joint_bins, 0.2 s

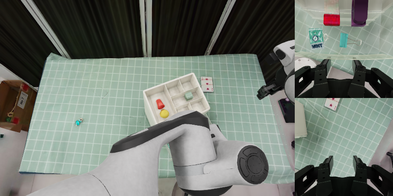R joints 70 -35 -79 -125 -37 113 -60, 490 -410 272, 0 0 -100, 41 -91 0, 41. L joints 13 7 -73 -134 23 135 -146, 282 -175 186, 16 7 -98, 41 -91 0, 44. Camera 202 -8 875, 39 3 -92, 5 -100 -2

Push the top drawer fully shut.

128 128 128 128 128 128 128 122 122 132 140 129 148 128 119 131
